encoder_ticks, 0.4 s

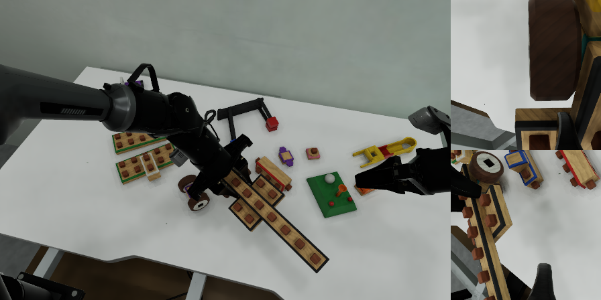R joints -12 96 -53 49 64 -63, 296 -221 226, 12 65 -75, 41 -72 -56, 61. L joints -32 109 -61 -44 34 -48, 278 5 155, 3 -53 -85, 75 -55 37, 31. Camera 21 -22 643, 56 12 -82, 21 -98 0
1916,3143,1443,2601,2776,1331,61,1686,3285,1359,1543,2437,1497,31

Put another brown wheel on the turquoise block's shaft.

1891,3124,1464,2582,2766,1366,61,1593,3326,1292,1793,2446,1073,0
